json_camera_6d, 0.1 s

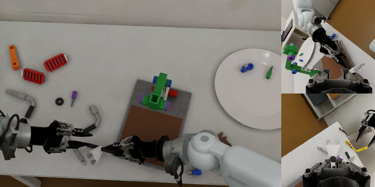R -100 172 1036, -90 6 44, -31 -80 -52, 14. L -154 131 961, 81 14 57, -41 83 39, 33. Camera 1092, 0 -42 -91
{"right": {"position": [-0.100, 0.172, 1.036], "rotation": [-0.318, 0.599, -0.735, -0.311, -0.798, -0.516], "gripper": 0.014}, "left": {"position": [-0.154, 0.131, 0.961], "rotation": [0.415, 0.547, -0.727, -0.412, 0.825, 0.386], "gripper": 0.033}}

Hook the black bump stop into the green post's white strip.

{"right": {"position": [-0.093, 0.167, 1.036], "rotation": [-0.342, 0.512, -0.788, -0.268, -0.857, -0.440], "gripper": 0.000}, "left": {"position": [-0.153, 0.127, 0.957], "rotation": [0.471, 0.420, -0.775, -0.296, 0.903, 0.310], "gripper": 0.034}}
